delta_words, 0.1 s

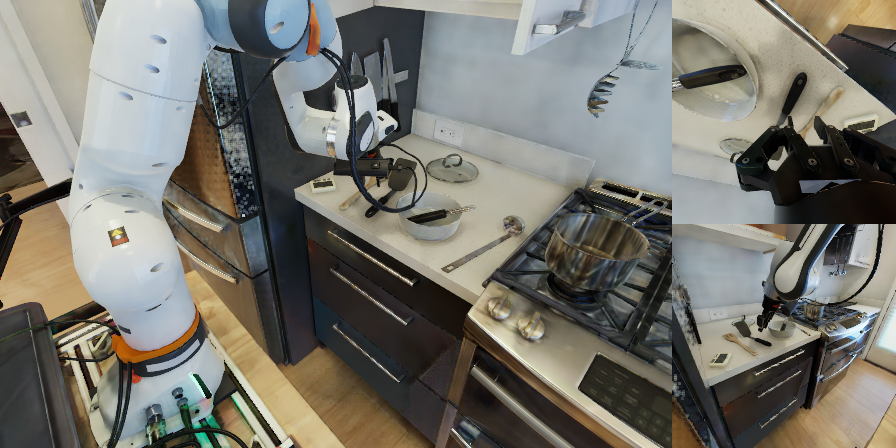R 85 548 937, 17 92 35, -96 7 26, 40. Camera 652, -2 60 80, 100 3 0

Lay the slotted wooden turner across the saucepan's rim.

R left 17 down 30 away 73 tipaway 10 cw 15 tipright 1 close 1
